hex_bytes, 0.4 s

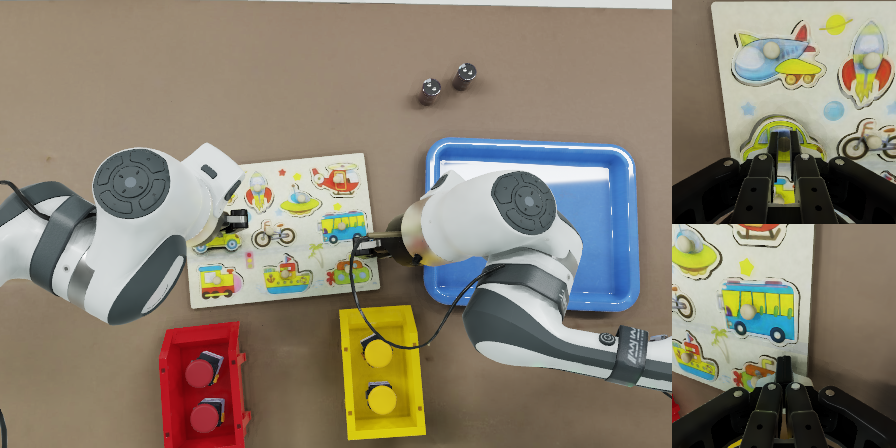R 54 847 75, -42 90 -6, 90 43 9, 2. L -184 831 105, 1 100 0, 100 0 10, 12. Camera 867, 1 99 14, 100 -1 0

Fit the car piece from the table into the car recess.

800800800800800800FC8803807802800800800FFF
